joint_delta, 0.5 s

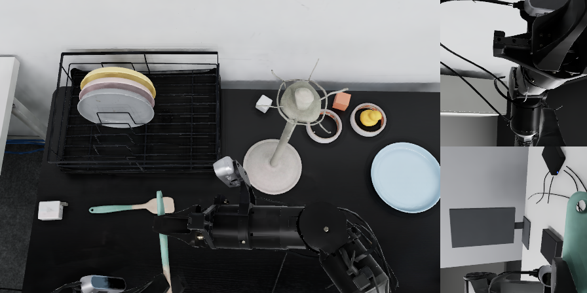R joints 31 85 -70 79 54 -5, 246 47 450, 9 96 -25, 3 -26 -97, 18. L joints -68 55 -16 -17 -53 -91, 162 44 435, 56 -76 31, 1 38 92, 39. Camera 159 -31 1052, 32 0 -95, -1 -100 0

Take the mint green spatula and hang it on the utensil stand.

R500500500500500500482 L500499499499487504501
